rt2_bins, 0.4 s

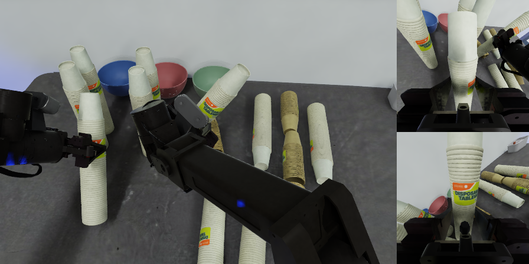R 534 -5 158, 90 -27 -35, -42 -77 -48, 49. L 415 206 169, 61 -40 -68, -31 -91 26, 49. Camera 72 -47 607, 68 7 -73, 10 -100 0

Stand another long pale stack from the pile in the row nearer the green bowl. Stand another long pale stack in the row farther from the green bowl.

0 103 160 121 86 122 144 145 144 151 134 120 89 116 146
